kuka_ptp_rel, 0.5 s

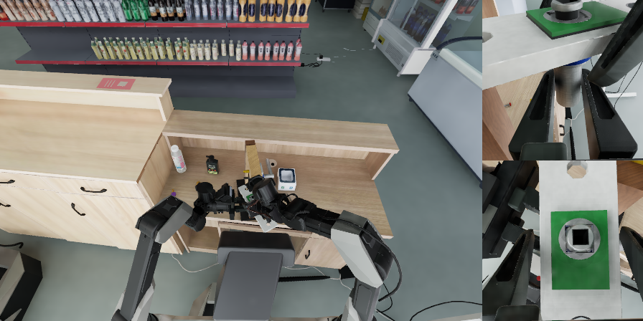R joints 50 105 -81 16 -17 10, 344 -29 324, 62 37 -69, 48 -87 -3, 66. L joints -30 128 -58 -69 -59 10, 346 -24 290, 2 -100 1, -100 -2 -3, 20. Camera -59 5 1013, 65 1 -76, 1 -100 0

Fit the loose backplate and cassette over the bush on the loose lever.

R: PTP_REL {A1 1.77, A2 -3.83, A3 -7.42, A4 11.90, A5 -1.40, A6 1.17}
R: GRIP(66.5)
L: PTP_REL {A1 -0.32, A2 -0.24, A3 0.24, A4 0.14, A5 0.27, A6 -0.06}
L: GRIP(0.0)
